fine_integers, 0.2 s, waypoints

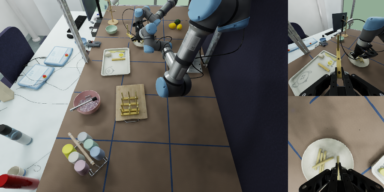R 477 -279 46, 2 -1 -100, 62 78 1, 8. L 494 -24 245, 47 -59 -66, -78 -63 0, 18. Camera 357 1109 1015, 3 -57 -82, -100 -4 -1
47693,-27867,4649,10294,29406,-36,824,49433,-2381,24484,23221,-11156,10561,1792

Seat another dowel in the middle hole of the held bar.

47957,-26318,11725,12476,29396,2053,27,49442,-2377,24465,23213,-11147,10572,21
